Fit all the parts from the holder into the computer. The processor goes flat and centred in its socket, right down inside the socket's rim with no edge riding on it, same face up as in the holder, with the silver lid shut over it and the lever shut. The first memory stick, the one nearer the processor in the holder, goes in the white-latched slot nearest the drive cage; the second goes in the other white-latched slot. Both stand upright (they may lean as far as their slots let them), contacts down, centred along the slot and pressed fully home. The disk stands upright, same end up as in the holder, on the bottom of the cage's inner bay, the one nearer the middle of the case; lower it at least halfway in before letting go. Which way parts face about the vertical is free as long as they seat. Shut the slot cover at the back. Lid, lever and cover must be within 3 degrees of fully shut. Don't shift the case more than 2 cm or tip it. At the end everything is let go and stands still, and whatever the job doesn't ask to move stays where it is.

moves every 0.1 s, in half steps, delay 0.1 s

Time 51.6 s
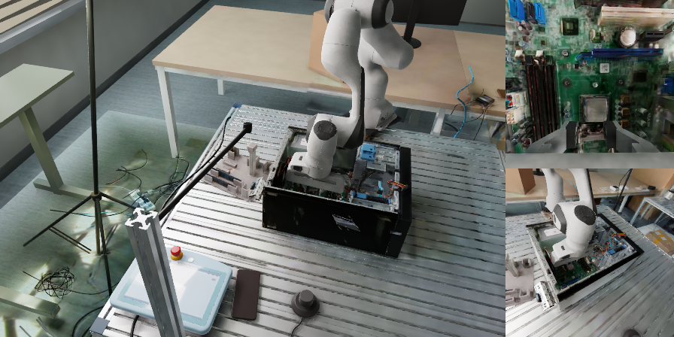C540 R553735497499599513405495529029e584603570

R529472539511496484494
R530472540511498484500
R530470540509498485506
R530470538509498485500
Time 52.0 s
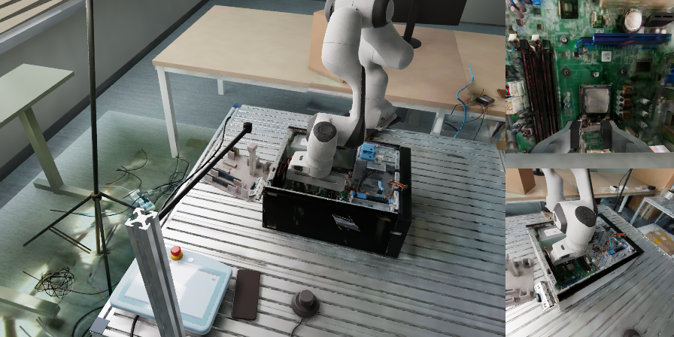C540 R554735500501598518405495529022e584603570

R530468538509498485500
R530468538508498486500
R529466531506496487500
R526464526504496488500
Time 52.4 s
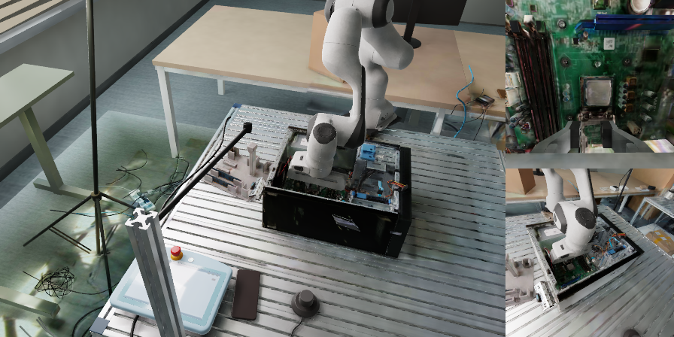C540 R555736503502598522405495530022e584603570

R524464523503496489500
R523464521503498489500
R523464521503498489500
R523464521502498487500
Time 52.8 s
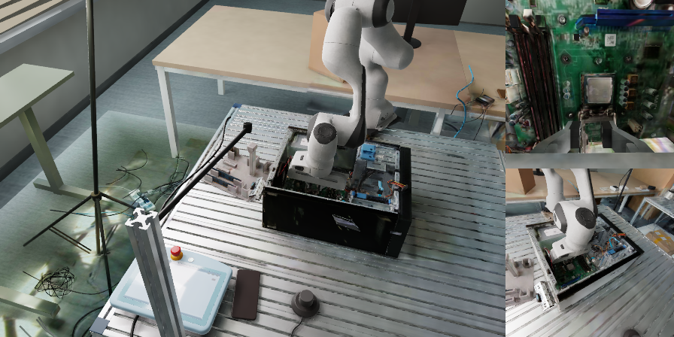C540 R556735504503597523405496529022e585602571

R518466517501496490500
R510474513499498494500
R504486507
R504496502
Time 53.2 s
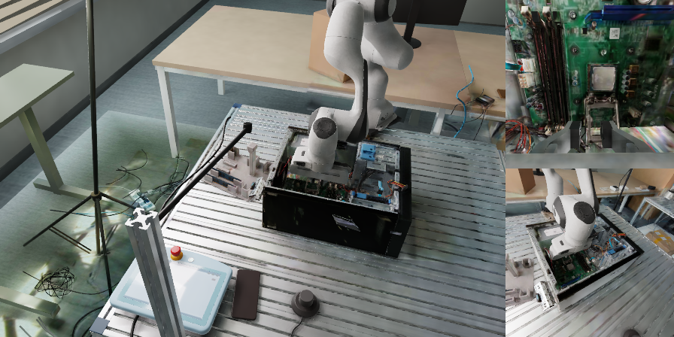C540 R558731506506597523404500528022e586599573

R502504499
R500508496
R499508494
R499508494
